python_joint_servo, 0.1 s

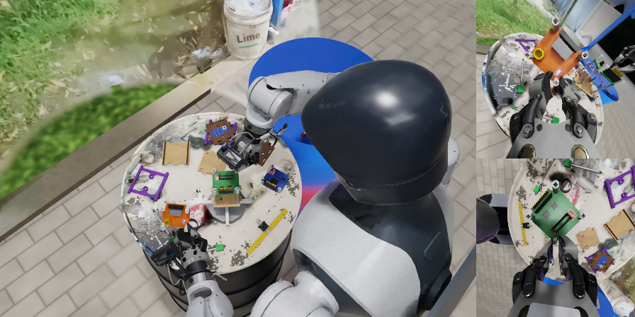R joints -4 -53 15 -103 -4 -28 73, 387 -17 183, -2 49 -87, 100 4 0, 10. L joints 99 -21 -55 -124 10 4 29, 374 197 122, 87 -47 -13, -33 -77 56, 11. Camera -13 398 1192, 36 -37 -86, -72 -70 0
right.servo_j([-0.067, -0.919, 0.265, -1.791, -0.063, -0.482, 1.277])
right.gripper.move(0.010)
left.servo_j([1.730, -0.364, -0.964, -2.157, 0.171, 0.064, 0.500])
left.gripper.move(0.011)

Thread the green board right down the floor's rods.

right.servo_j([-0.072, -0.918, 0.261, -1.792, -0.074, -0.482, 1.269])
right.gripper.move(0.000)
left.gripper.move(0.000)
